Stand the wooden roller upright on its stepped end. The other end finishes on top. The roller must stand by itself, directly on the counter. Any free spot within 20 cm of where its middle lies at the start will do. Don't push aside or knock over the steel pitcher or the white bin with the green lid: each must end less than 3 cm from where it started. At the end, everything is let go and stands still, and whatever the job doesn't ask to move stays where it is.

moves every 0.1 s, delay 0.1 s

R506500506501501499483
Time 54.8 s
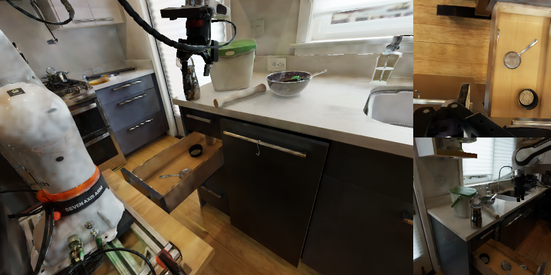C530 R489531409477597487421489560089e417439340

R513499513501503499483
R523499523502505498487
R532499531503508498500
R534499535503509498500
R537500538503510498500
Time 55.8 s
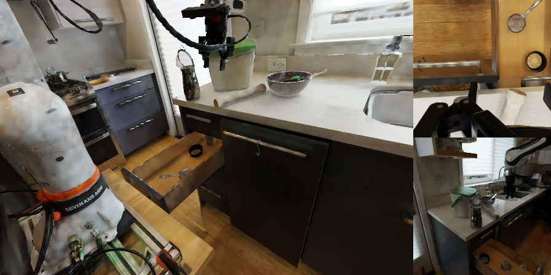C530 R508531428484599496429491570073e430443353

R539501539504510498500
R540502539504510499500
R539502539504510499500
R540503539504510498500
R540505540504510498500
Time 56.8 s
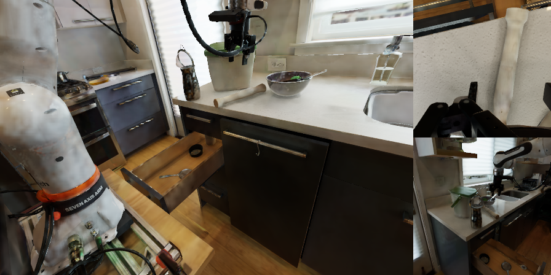C530 R532534452491599506444490582073e446455370

R520505521503506499500
R515503516502504500500
R512503513502504500500
R510503511502504501500
R509504510502504501500
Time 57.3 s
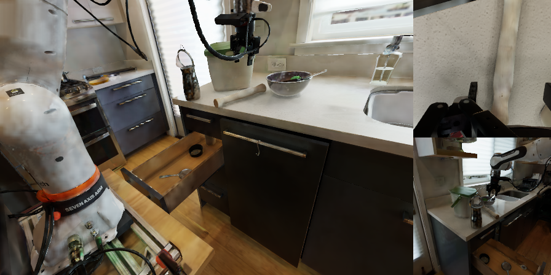C530 R537535457494599508446490584073e450459374

R509504510502504501500
R509505510502504501500
R508505510502503500500
R507504508502503501500
R505502506502502501500
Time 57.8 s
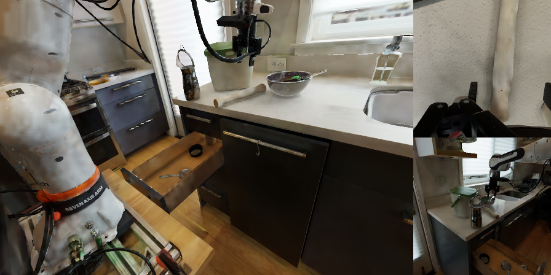C530 R540537459494599509448490585073e452461376

R503501504502502501500
R502500503
R502500502
R502500502
R502500502
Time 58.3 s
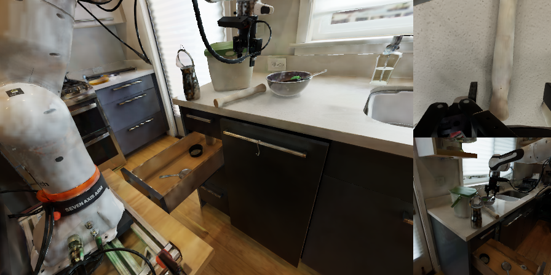C530 R540537460494599509449489585073e453462376

R501501502
hold
hold
hold
hold
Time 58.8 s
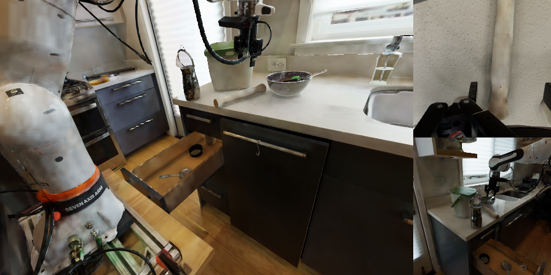C530 R541537460494599511450488586073e453463377

hold
R498510502
R497521504
R495535506
R492545507
R491545506499501500500
R490546506
R489544505
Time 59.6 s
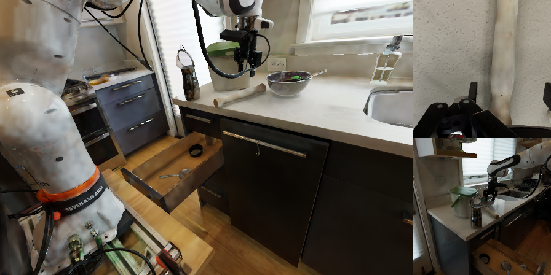C530 R541550463494599511450488586073e454466379

R489541504
R490537502
R491531501
R492524500
R492519500
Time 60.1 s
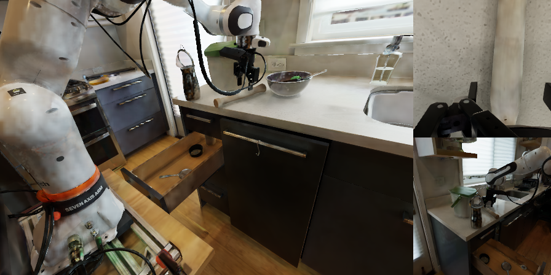C530 R540565466494599510451488586073e456469382

R492515499
R492512499
R492511499
R492511499
R492511499
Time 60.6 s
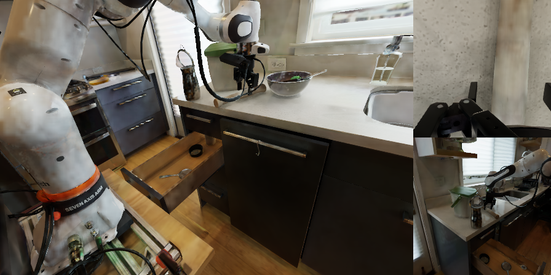C530 R539570466494599510451488587073e457471383

R492511499
R493508498
R493505498
R493503498
R493501498
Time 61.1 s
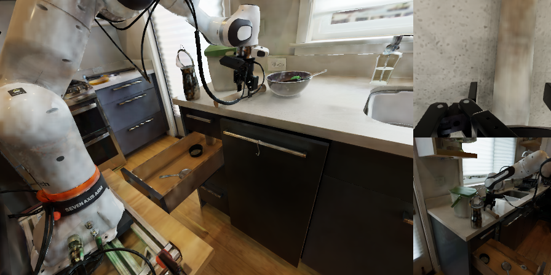C530 R539572467494599510451488587073e457472384

R493501498
R493501497
R494499497
R496497497
R497496497
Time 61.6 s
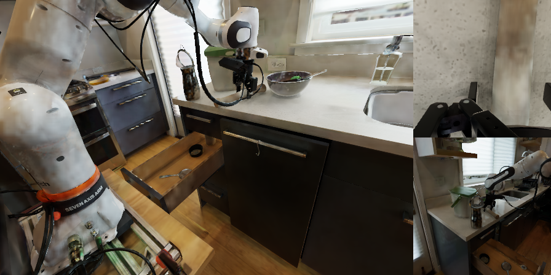C530 R538574467494599510451488586073e457472384

R498496498
R499497498
hold
hold
hold
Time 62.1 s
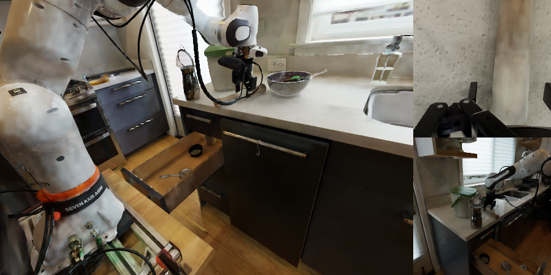C530 R537572466494599510451488586073e456470383

R501502501
R501501501
R501501501
R502501501
R502501501
R502501501
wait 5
R501501501500500500460
R501501501500500500460
R501501501500500500460
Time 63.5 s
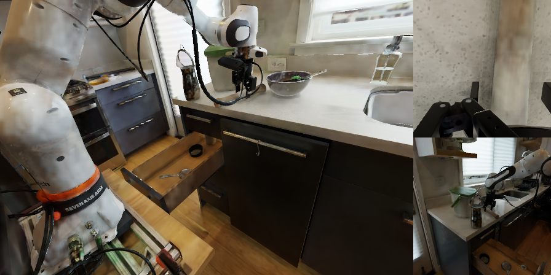C530 R537573466494599510451488586064e456470383

R501500501500500500460
R501500501500500500460
R501499501500500500461
R501500501500500500461
R501500500500500500461
